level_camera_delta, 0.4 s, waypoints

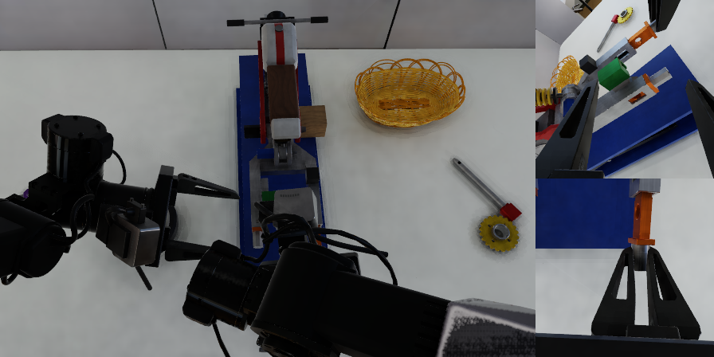R 62 570 174, 21 80 56, 96 -27 2, 13. L -54 533 208, 97 25 -5, -20 62 -76, 69. Camera 684, 0 89 45, 100 0 0

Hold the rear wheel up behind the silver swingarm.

R500500505500500501487 L500499500500500500501
